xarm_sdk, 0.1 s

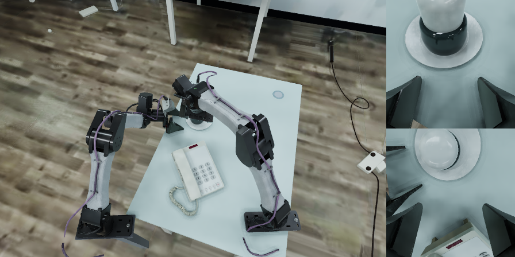R 410 -50 122, 47 -13 -87, -26 -97 0, 87. L 470 30 18, 8 -97 -24, -100 -9 0, 80. Camera -144 -31 905, 54 0 -84, -3 -100 -2
right.set_servo_cartesian([410.0, -50.0, 122.0, 179.9, -29.2, -14.8])
right.set_gripper_position(850)
left.set_servo_cartesian([470.2, 30.2, 17.5, 179.9, -76.2, -84.9])
left.set_gripper_position(786)

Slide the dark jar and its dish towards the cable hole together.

right.set_servo_cartesian([430.3, -45.6, 117.7, 179.7, -31.6, -12.7])
left.set_servo_cartesian([468.2, 30.5, 11.6, 176.5, -75.6, -81.5])
left.set_gripper_position(779)
